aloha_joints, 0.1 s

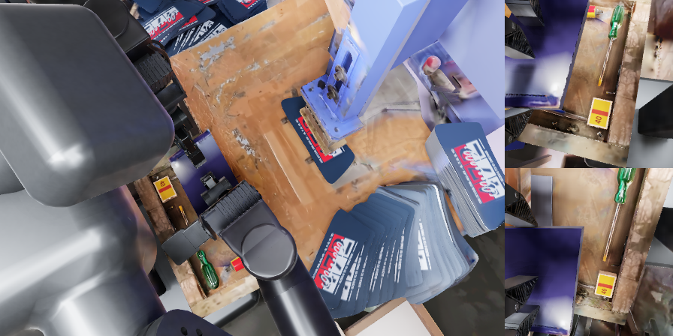R joints -40 -49 87 -132 59 -13 66, 168 -16 41, 4 33 -94, -14 94 32, 60. L joints -8 63 -56 -138 -60 -15 -63, 159 94 38, 5 -31 -95, -12 94 -32, 60. Camera 135 -197 957, 13 21 -97, 85 -52 0
[-0.139, 1.107, -0.983, -2.408, -1.044, -0.264, -1.098, 0.58, -0.697, -0.860, 1.519, -2.301, 1.025, -0.231, 1.148, 0.58]

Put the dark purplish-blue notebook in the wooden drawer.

[-0.081, 1.027, -1.040, -2.444, -1.144, -0.197, -1.154, 0.56, -0.665, -0.944, 1.541, -2.362, 1.069, -0.240, 1.101, 0.57]
